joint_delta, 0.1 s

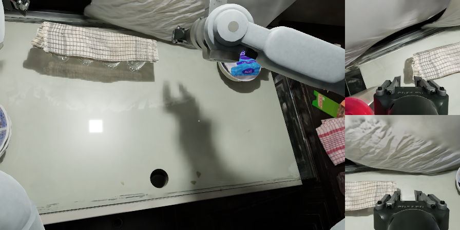R joints -148 -61 105 95 152 -14 69, 605 -95 220, 50 -5 -86, -9 -100 0, 32. L joints 121 74 -26 -67 -136 36 32, 643 319 220, 24 -10 -97, -36 -93 1, 31. Camera 148 198 868, 31 -34 -89, -11 -94 32

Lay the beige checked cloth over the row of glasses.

done
